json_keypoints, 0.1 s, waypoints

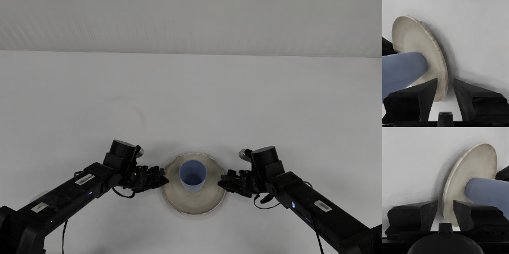R 284 -92 21, 17 64 -75, -1 76 65, 28. L 285 96 24, 16 -65 -75, -2 76 -66, 27. Camera 12 -10 881, 48 3 -88, 4 -100 -1
{"right": {"points": [263.4, -169.2, 111.2, 284.0, -110.5, 5.8, 283.7, -74.1, 36.9]}, "left": {"points": [266.0, 173.1, 113.9, 284.5, 113.4, 8.9, 285.3, 77.9, 39.6]}}

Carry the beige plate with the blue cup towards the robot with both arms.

{"right": {"points": [263.2, -192.2, 137.8, 282.9, -133.6, 32.1, 282.7, -96.9, 63.5]}, "left": {"points": [266.5, 194.6, 141.9, 284.4, 135.5, 36.3, 285.2, 99.5, 67.3]}}
